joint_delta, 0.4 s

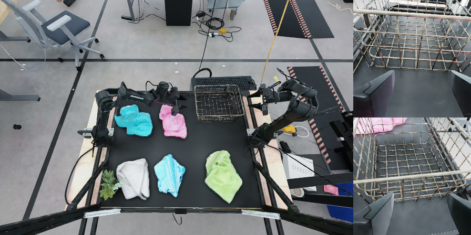R joints -119 91 53 -81 -54 -128, 217 -424 139, 15 85 -51, 99 -15 4, 56. L joints 35 121 65 28 30 10, 229 -35 90, 1 -92 -40, -100 -5 7, 56. Camera -247 14 910, 42 0 -91, 0 -100 0

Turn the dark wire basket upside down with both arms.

R541675498544509389499 L487573577494486512499
